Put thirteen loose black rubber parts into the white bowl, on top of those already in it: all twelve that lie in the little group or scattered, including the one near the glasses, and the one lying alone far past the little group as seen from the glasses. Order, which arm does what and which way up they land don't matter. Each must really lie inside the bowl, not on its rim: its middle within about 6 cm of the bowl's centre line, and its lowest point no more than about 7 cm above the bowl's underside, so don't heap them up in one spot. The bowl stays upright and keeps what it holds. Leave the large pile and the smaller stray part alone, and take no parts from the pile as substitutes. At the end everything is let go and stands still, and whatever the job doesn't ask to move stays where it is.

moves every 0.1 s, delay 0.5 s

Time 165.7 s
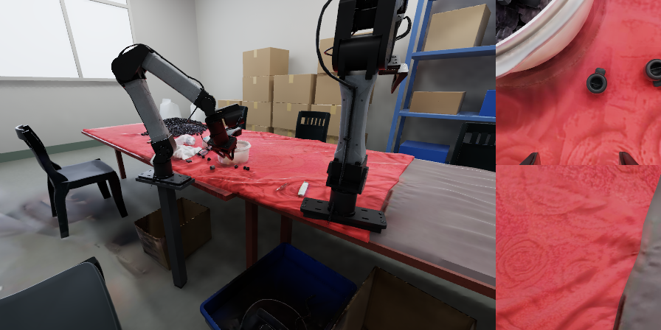C520 R599507436522588543591498458098 L478572465519585550586510451036

L507502506505496494500
L506502506505496495500
L505501505504497495500
L504499504504498496500
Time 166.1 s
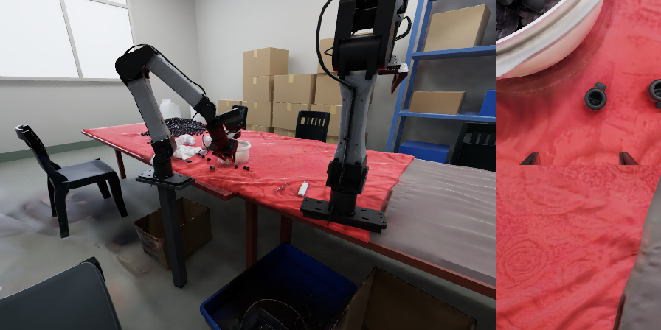C520 R599507436522588543591498458098 L480574467521581555590506458036

L504497503503499497500
L503496502503499499500
L502497501
L502497501
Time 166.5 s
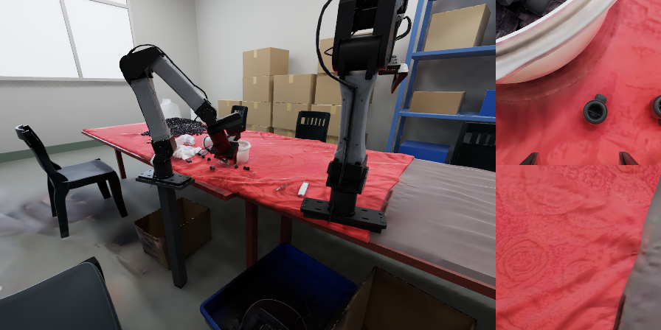C520 R599507436522588543591498458098 L481576469522579557592503462036

L502496501
L502496500
L502496500
L502497500
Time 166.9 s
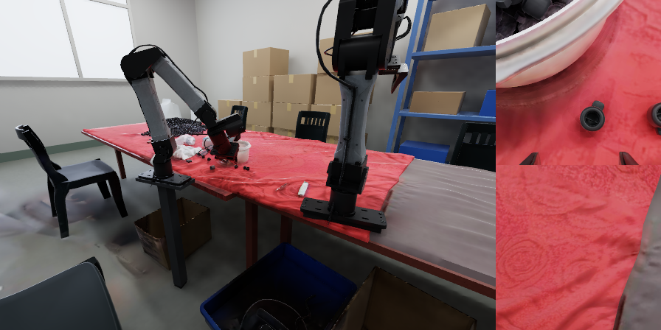C520 R599507436522588543591498458098 L481577469522578558593501463036

L502497500
L502497500
L502498500
hold
